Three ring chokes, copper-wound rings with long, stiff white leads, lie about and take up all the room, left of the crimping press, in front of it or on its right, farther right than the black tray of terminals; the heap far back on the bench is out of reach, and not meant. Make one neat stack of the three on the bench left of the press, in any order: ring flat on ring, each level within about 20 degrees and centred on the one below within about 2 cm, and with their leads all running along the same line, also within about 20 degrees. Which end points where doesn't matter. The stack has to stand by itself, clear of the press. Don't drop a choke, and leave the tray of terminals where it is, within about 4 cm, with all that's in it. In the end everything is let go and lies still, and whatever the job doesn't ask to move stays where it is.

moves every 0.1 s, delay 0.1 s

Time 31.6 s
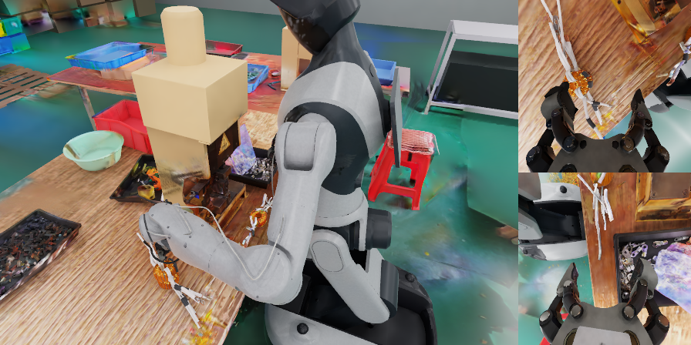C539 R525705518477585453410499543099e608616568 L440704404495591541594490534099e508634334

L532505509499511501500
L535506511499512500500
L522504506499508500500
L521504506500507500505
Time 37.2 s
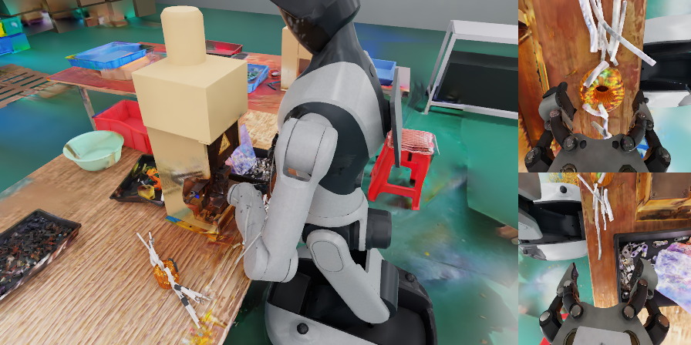C539 R525705518477585453410499543099e608616568 L502737464519589543591500459097e508661363

L500499502501500500460
L502499501500501499460
L502499501500501499460
L502499501500500500460
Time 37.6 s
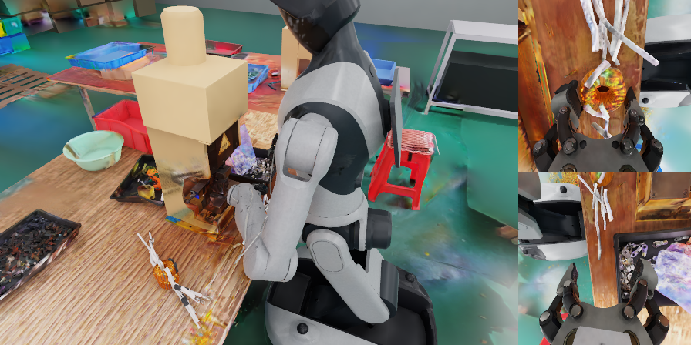C539 R525705518477585453410499543099e608616568 L502737464519589543591500459075e508661363

L502494501
L502489501
L500480502
L497474503
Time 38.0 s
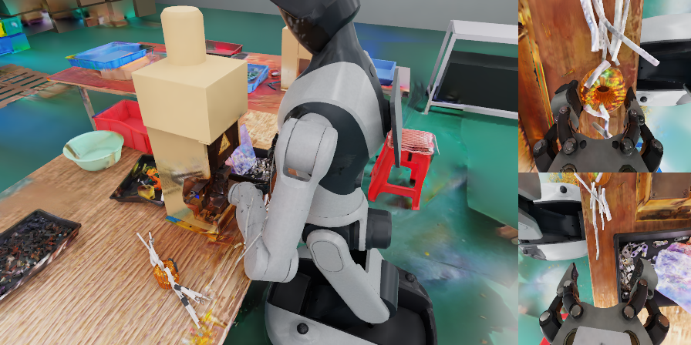C539 R525705518477585453410499543099e608616568 L503736463519589541591499459075e508661362

L497482504
L498492504e494497499
L498496502e494497499
L498496502
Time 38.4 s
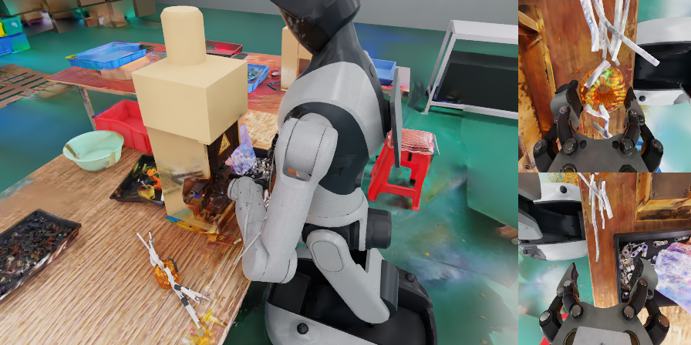C539 R525705518477585453410499543099e608616568 L503730463519589542591499459075e507660361

L498496503
L499496503
L499497503
L499498502
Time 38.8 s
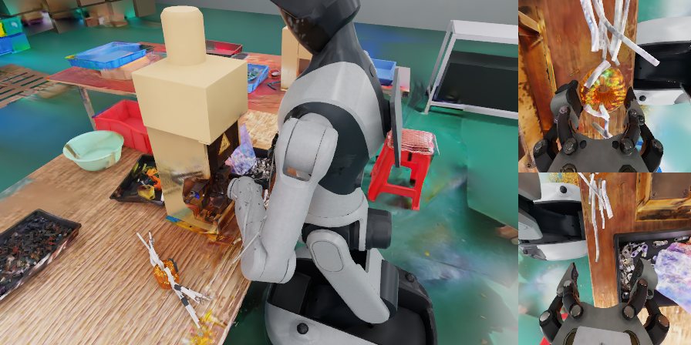C539 R525705518477585453410499543099e608616568 L502730463519589542591500459075e507659361

hold
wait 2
L499486493500501499490
L499473486499502499490
L495476475497503500490
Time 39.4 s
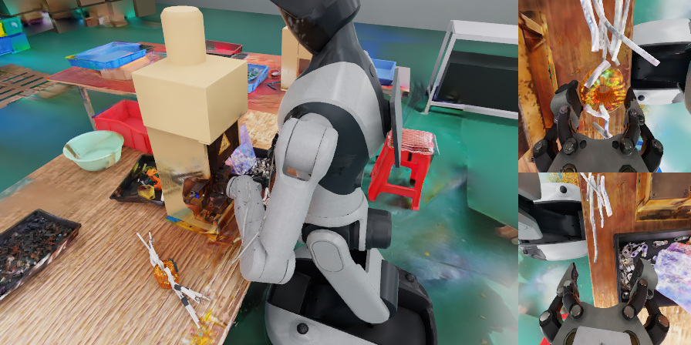C539 R525705518477585453410499543099e608616568 L503726462521588542591498458075e506658359

L494484468496503500490
L493488464496503500490
L496493478497502500490
L495493478497501500490e490482485
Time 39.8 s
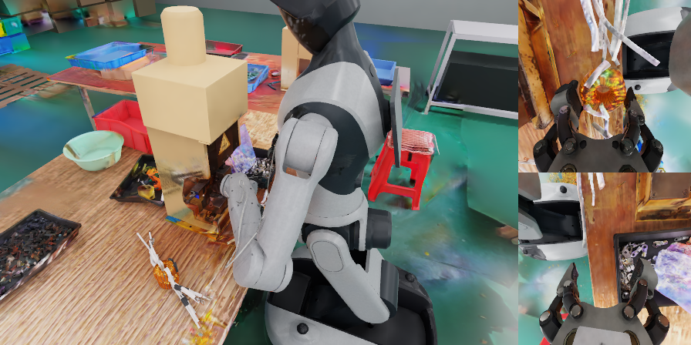C539 R525705518477585453410499543099e608616568 L500719451523590537589496455075e503651351

L493490471496501499490e488475480
L489489463495502500490
L493494477497501501490
L492493478497500501490
